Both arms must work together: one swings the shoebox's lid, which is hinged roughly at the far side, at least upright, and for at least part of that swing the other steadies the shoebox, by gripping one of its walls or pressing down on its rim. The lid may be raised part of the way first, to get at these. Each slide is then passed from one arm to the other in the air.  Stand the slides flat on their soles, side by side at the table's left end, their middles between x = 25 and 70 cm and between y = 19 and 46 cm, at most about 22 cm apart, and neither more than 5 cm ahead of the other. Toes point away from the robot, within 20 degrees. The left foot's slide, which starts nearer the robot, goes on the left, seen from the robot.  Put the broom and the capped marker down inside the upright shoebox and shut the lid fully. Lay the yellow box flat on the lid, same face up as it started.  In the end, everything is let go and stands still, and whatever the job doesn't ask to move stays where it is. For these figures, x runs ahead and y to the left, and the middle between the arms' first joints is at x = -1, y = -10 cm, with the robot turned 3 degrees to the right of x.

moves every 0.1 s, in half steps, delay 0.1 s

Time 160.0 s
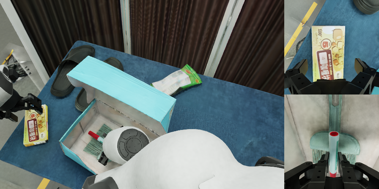C558 R473706324473590534449516416014e528569247 L402702347520598504595480524085e429554277

R496532514
R496532514
R496528514
R496524512
R498520511
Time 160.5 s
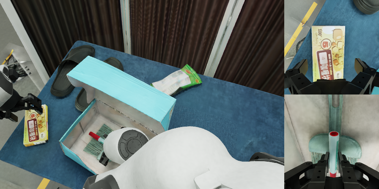C558 R473709324473590534449516416014e527570249 L402702347520598504595480524085e429554277

R497516510
R497516510
R497514510
R497514510
R498510507
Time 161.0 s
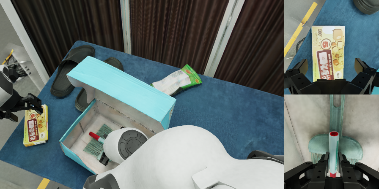C558 R473710325473590534450517415014e527571250 L402702347520598504595480524085e429554277

R499506504
hold
hold
hold
hold
R501498497500502500518
